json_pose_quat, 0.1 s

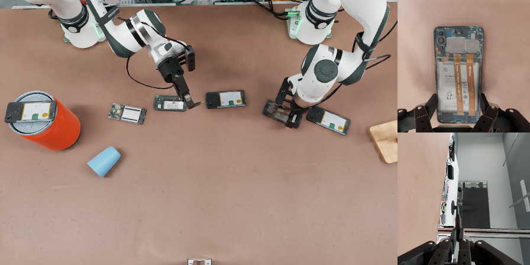R 469 -18 233, 88 47 -7, 5 4 100, 10. L 426 388 9, 0 0 -100, -90 43 0, 73. Camera 856 27 1047, -33 -2 -94, 0 100 -2
{"right": {"position": [0.469, -0.018, 0.233], "rotation": [0.354, 0.374, 0.627, 0.585], "gripper": 0.010}, "left": {"position": [0.426, 0.388, 0.009], "rotation": [0.002, 0.533, -0.846, -0.001], "gripper": 0.073}}

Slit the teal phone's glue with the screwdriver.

{"right": {"position": [0.475, -0.013, 0.231], "rotation": [0.348, 0.374, 0.627, 0.588], "gripper": 0.000}, "left": {"position": [0.425, 0.391, 0.006], "rotation": [0.000, 0.541, -0.841, 0.002], "gripper": 0.045}}
